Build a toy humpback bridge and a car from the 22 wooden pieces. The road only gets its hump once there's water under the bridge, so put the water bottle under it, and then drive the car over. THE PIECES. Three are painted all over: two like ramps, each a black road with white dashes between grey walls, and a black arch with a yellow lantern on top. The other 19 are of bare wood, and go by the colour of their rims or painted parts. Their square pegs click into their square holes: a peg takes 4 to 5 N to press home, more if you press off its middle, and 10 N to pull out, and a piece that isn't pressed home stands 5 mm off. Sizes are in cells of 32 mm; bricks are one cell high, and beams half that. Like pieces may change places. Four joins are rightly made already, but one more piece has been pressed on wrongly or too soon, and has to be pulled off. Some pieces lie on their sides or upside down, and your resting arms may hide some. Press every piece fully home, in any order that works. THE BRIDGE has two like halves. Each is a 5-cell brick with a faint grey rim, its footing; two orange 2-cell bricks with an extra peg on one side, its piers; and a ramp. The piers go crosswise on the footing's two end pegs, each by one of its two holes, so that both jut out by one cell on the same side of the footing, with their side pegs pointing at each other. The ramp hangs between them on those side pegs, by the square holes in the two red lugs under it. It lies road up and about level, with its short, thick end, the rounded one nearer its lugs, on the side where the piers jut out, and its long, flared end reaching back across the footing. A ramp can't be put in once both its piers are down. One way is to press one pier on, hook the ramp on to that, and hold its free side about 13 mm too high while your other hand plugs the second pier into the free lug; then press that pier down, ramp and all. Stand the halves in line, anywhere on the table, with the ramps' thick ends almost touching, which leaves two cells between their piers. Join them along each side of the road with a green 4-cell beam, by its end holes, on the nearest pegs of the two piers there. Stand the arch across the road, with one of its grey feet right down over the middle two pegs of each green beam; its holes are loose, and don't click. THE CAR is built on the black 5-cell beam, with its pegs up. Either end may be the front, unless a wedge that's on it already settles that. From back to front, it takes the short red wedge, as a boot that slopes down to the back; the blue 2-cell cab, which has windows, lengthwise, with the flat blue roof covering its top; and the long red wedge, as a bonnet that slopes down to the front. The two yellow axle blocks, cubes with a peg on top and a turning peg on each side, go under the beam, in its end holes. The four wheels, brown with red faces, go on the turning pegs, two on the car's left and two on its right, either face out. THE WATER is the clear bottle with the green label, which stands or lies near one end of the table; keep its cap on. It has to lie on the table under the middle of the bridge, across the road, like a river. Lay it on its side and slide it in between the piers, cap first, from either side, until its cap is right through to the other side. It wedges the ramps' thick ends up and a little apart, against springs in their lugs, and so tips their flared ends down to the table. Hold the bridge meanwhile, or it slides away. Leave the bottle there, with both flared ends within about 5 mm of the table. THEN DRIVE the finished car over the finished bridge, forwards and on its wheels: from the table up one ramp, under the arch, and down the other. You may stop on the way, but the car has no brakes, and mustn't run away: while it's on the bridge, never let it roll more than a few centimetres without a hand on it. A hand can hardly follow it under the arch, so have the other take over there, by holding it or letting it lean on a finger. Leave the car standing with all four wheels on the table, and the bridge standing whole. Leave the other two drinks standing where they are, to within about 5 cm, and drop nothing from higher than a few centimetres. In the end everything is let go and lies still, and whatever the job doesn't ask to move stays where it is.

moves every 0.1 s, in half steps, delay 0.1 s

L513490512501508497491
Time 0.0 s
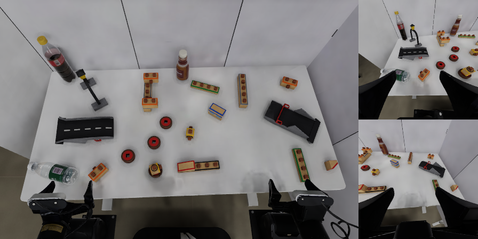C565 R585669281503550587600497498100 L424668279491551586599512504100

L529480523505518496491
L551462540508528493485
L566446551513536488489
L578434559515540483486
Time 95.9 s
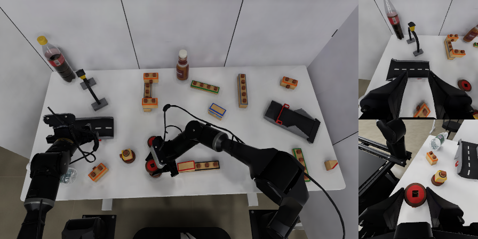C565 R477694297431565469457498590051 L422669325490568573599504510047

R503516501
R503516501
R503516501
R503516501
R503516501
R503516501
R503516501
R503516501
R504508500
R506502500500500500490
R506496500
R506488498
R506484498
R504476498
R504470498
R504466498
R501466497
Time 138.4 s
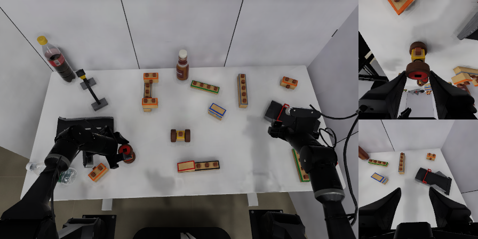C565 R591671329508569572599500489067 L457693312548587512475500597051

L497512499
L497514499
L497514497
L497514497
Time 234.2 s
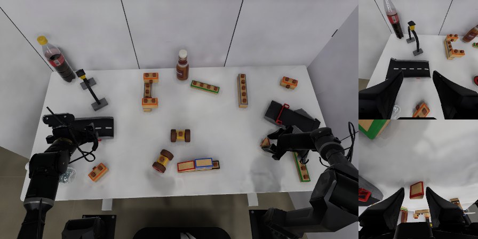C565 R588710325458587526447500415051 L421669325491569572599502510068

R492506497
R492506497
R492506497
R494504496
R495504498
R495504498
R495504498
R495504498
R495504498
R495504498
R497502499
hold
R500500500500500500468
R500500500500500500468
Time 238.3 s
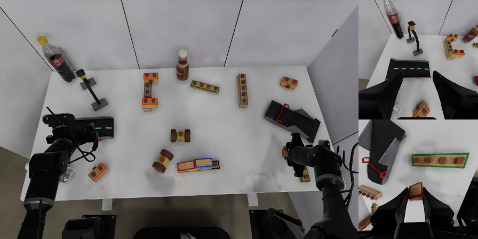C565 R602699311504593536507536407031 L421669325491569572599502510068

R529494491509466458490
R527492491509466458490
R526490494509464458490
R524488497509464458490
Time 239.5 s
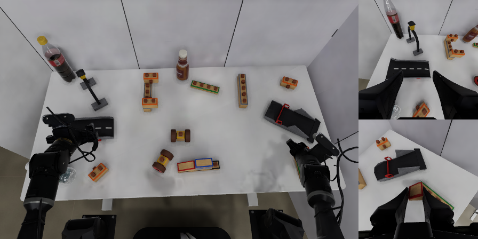C565 R615695315535574558570520432031 L421669325491569572599502510068

R517494526489470463490
R504480537502472473490
R491460553521472483490
R479438569537474489490
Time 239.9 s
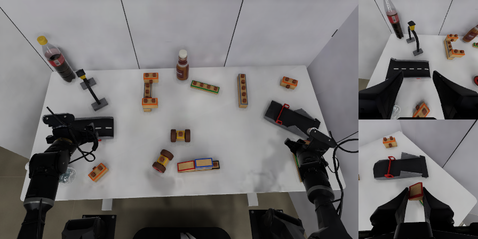C565 R617694320537569562583506444031 L421669325491569572599502510068

R473428571543474493490
R471424566542474492490
R469422562542476492490
R475456545523474486490
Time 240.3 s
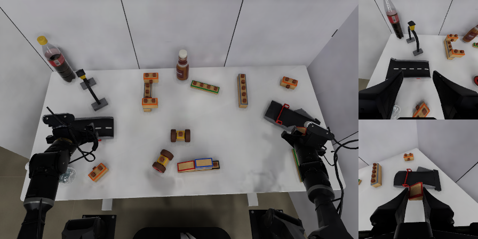C565 R612686330527555579590514459031 L421669325491569572599502510068

R478490531502472480490
R469504525494466474490
R461502527495462476490
R448490532503456481490
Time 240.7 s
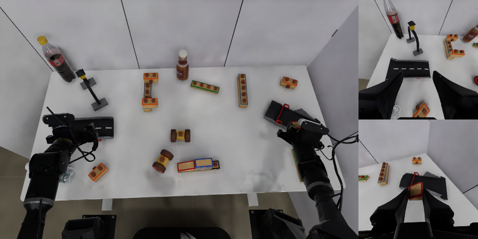C565 R608686334519552583596506474031 L421669325491569572599502510068

R436482535507454486490
R428482529509450490490
R425484524510450492490
R422490516506450493490
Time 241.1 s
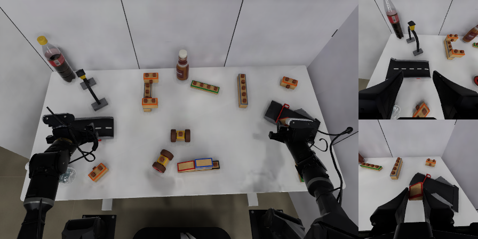C565 R598687338501550587600500499031 L421669325491569572599502510068

R422492510504450494490
R423496501503452497490
R422500493502450499490
R421512487498450501490
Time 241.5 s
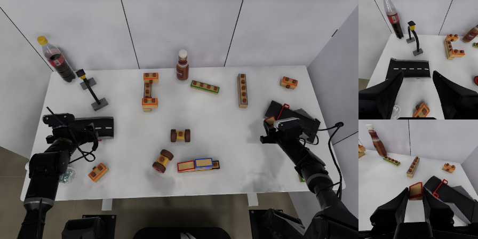C565 R585688338479550584597498525031 L421669325491569572599502510068

R423524482496450502490
R445544488499464503490
R467554494501478502490
R484550498503488501490
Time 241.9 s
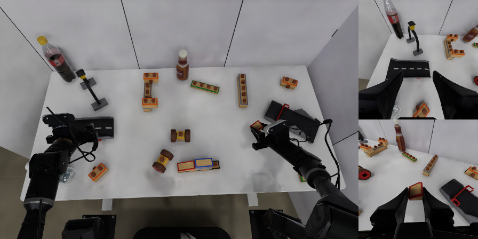C565 R574694336459552575588501547031 L421669325491569572599502510068

R494542502504496500490
R499532503
R502528504506502498490
R502520504
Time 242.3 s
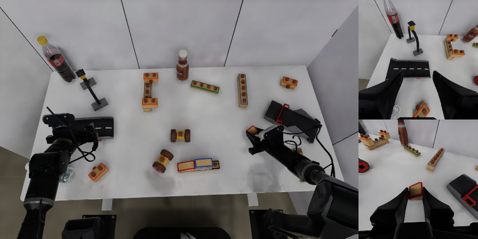C565 R573703335457552574587501550031 L421669325491569572599502510068

R502512504
R499508503
R497508503
R499510503
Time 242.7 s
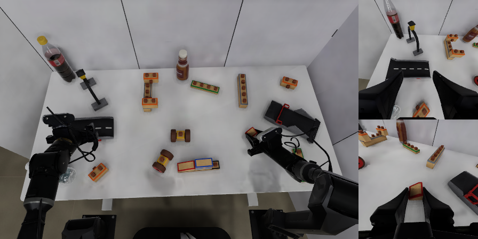C565 R574706335458552575587500549031 L421669325491569572599502510068

R497510503
R497510503
R499504503
hold
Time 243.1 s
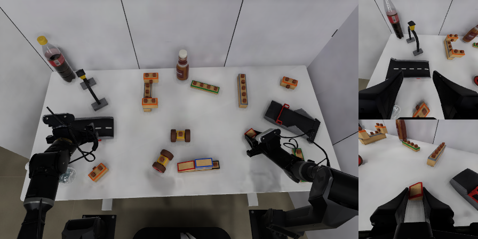C565 R573709335458552575587500549031 L421669325491569572599502510068

R499494503
R499494503
R497494503
R497494503
R499494503
R499494503
R499494503
R499494503
R497492503
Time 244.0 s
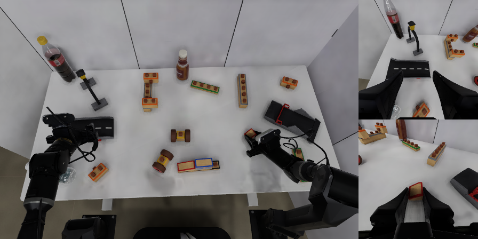C565 R573709335458552575587500549031 L421669325491569572599502510068

R496494502
R498496501
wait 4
R500502500
R500506500
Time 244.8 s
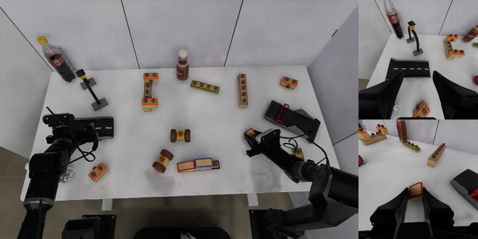C565 R573709335458551575587500549031 L421669325491569572599502510068

R500512500502502499490
R500514500
R500510500
R500504500
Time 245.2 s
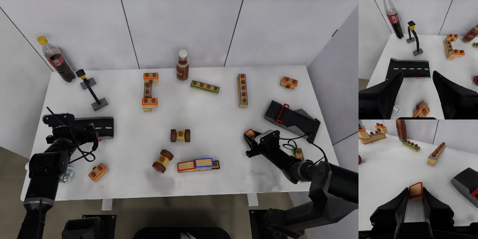C565 R573710335459550576587499549031 L421669325491569572599502510068

R500502500500500500517
R497502499499500498517
R500502500500500500512
hold
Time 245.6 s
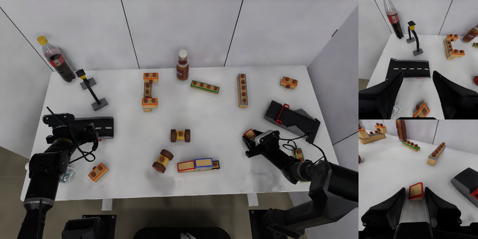C565 R573710335459550576587498549046 L421669325491569572599502510068

hold
hold
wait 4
R509482485497500499500
R517464472
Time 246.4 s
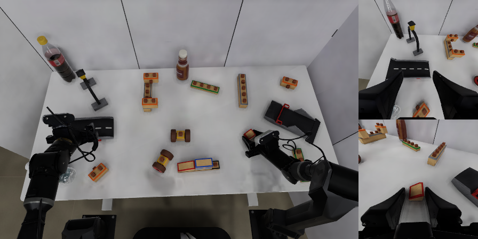C565 R573710335459550576587498549047 L421669325491569572599502510068

R520444464
R519432462
R532434489495512498500
R549438519493524494500
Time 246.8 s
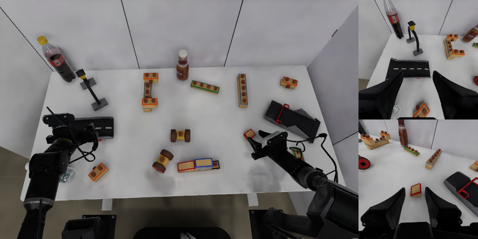C565 R576701330458550576587499549047 L421669325491569572599502510068

R569452547495538493500
R578466559497544493500
R560480547498534494500
R561478549498538496500
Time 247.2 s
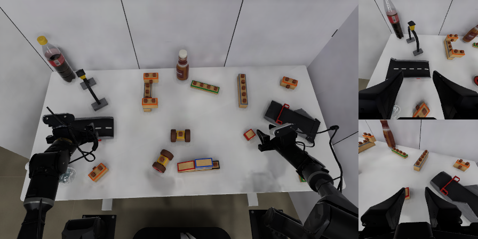C565 R585695336473553580594497534047 L421669325491569572599502510068

R566478551498542501500
R571478553497548503500
R572480550495552504500
R564480545493550509505
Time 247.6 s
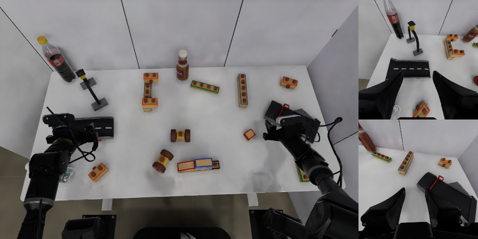C565 R594693343491555583599497513047 L421669325491569572599502510068

R558480541494550511505
R527460551505538522500
R500442563515528531500
R507464538506526519500
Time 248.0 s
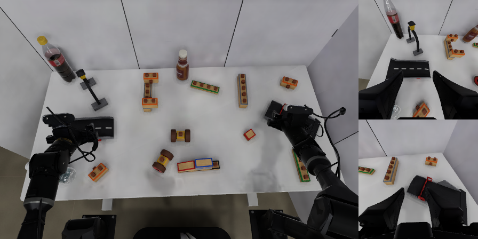C565 R601689350506556583599505489051 L421669325491569572599502510068

R529498508490528506500
R552530474474532495500
R559542459468532489500
R557536455467530488500
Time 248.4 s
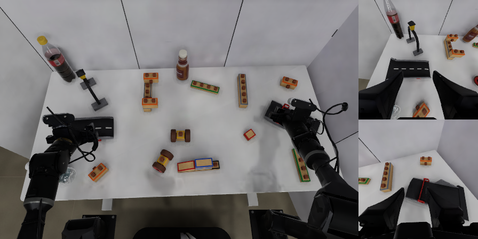C565 R605690350515561577596509475051 L421669325491569572599502510068

R555530456471532486500
R523500493489526500500
R489472531507520517500
R480464541514514518500
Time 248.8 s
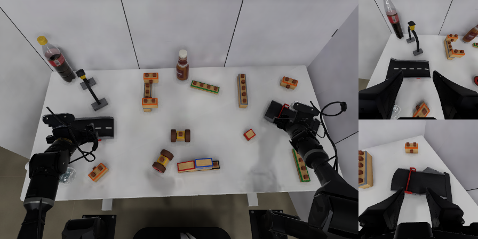C565 R610695345527571565592502460051 L421669325491569572599502510068

R481474527506520519500
R486486514498526520500
R482494503488534524500
R478500494485536526500
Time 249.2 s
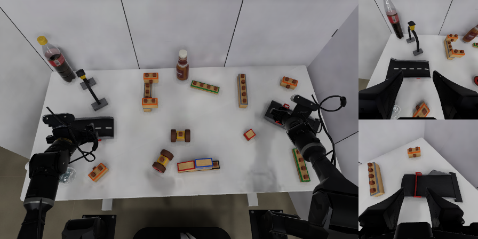C565 R606692349526572564587512452051 L421669325491569572599502510068

R470504484479536528500
R464506480477534529500
R453506476475532529500
R444506473473530530500
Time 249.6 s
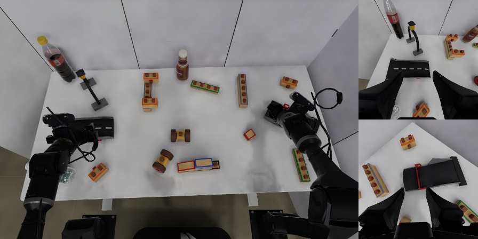C565 R601694347525582551574518435051 L421669325491569572599502510068

R435502468473526530500
R430500466472524531500
R424498462469522530500
R419496460467520531500
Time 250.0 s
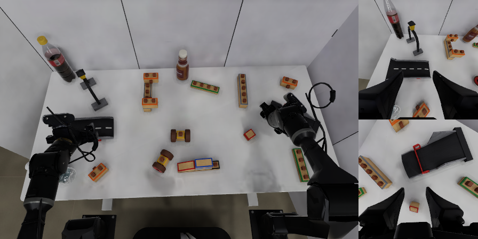C565 R590695342516592535561518423051 L421669325491569572599502510068

R441494468476514521500
R447492470477510518500
R450492473478508515500
R450492473478508515500
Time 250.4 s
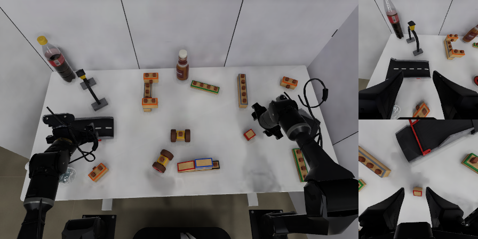C565 R580695337507597521554514417051 L421669325491569572599502510068

R462494476484506513500
R474502485483506507500
R483510490482504503500
R487514490481504501500
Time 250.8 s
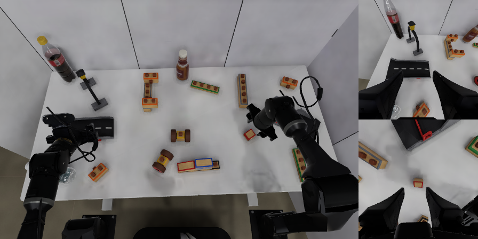C565 R574696334501599512551510415051 L421669325491569572599502510068

R489510489486504502500
R491508493487502501500
R494506496489502500500
R496508495489502500500
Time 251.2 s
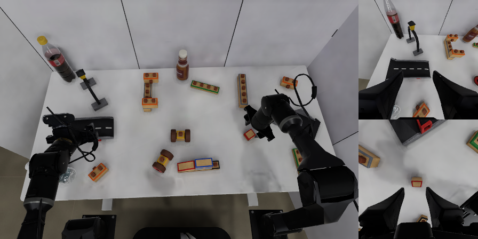C565 R573699333501600504551503414051 L421669325491569572599502510068

R496508495489502500500
R496502495491502499500
R497496497
R497492497
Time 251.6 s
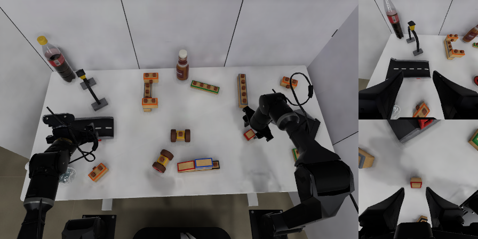C565 R573702333501600500551499414051 L421669325491569572599502510068

R497492497
R497492497
R497492497
R497492497
R497492497
R499492498
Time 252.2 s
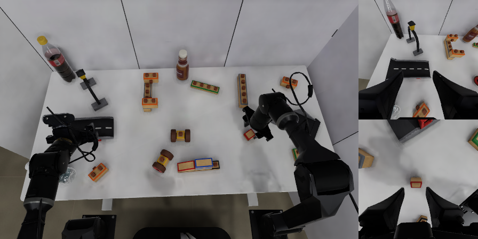C565 R573701333501600499550499414051 L421669325491569572599502510068

R499494498
hold
hold
hold
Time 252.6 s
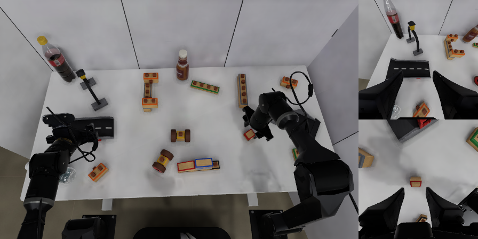C565 R573701333502600499550498413051 L421669325491569572599502510068

R497516499503504501500
R497532497504506500500
R496538495504506500500
R497538497
R499536498
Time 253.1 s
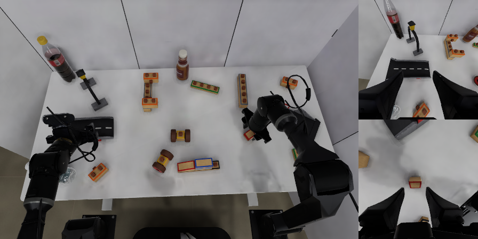C565 R572704332501600500548499412051 L421669325491569572599502510068

R499532498
R501524497
R501522497
R501522497
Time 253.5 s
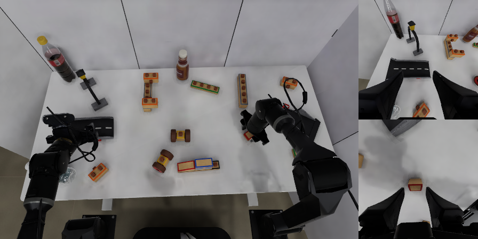C565 R572708332501600500547500412051 L421669325491569572599502510068

R501526497
R501526497
R501522497
R503516497
